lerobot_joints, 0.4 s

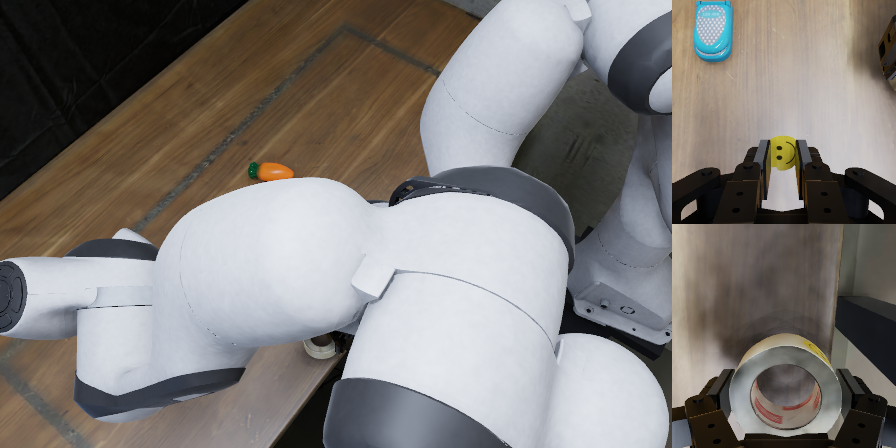R joints 35 23 13 -133 -6 156 96, 336 144 40, -3 4 -100, -100 -3 3, 63. L joints -2 8 13 -130 -36 126 81, 509 267 171, 0 -46 -89, -100 -1 0, 16. Camera 110 414 986, 31 -42 -86, -81 -59 0
{"right_j1.pos": 34.5, "right_j2.pos": 23.5, "right_j3.pos": 13.3, "right_j4.pos": -133.3, "right_j5.pos": -6.1, "right_j6.pos": 156.1, "right_j7.pos": 95.6, "right_grip.pos": 74, "left_j1.pos": -2.3, "left_j2.pos": 8.5, "left_j3.pos": 13.4, "left_j4.pos": -129.7, "left_j5.pos": -36.1, "left_j6.pos": 126.3, "left_j7.pos": 80.8, "left_grip.pos": 19}

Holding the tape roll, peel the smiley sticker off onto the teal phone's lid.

{"right_j1.pos": 36.6, "right_j2.pos": 26.4, "right_j3.pos": 9.3, "right_j4.pos": -130.9, "right_j5.pos": -9.6, "right_j6.pos": 156.6, "right_j7.pos": 98.7, "right_grip.pos": 27, "left_j1.pos": -2.5, "left_j2.pos": 8.4, "left_j3.pos": 13.6, "left_j4.pos": -129.8, "left_j5.pos": -36.2, "left_j6.pos": 126.4, "left_j7.pos": 80.8, "left_grip.pos": 0}
